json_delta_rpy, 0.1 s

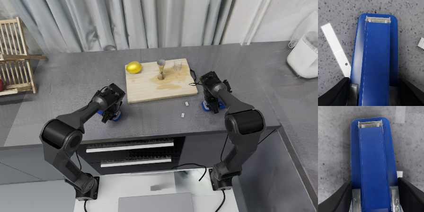R 325 -313 24, 9 -31 -94, -99 -8 -7, 56. L 314 197 18, 20 28 -94, 89 -44 6, 56. Camera -177 -13 781, 56 -3 -83, -7 -100 -1

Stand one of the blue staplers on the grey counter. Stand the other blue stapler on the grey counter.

{"right": {"position": {"x": 0.1, "y": -0.4, "z": -1.9}, "grip": 0.15}, "left": {"grip": 0.15}}
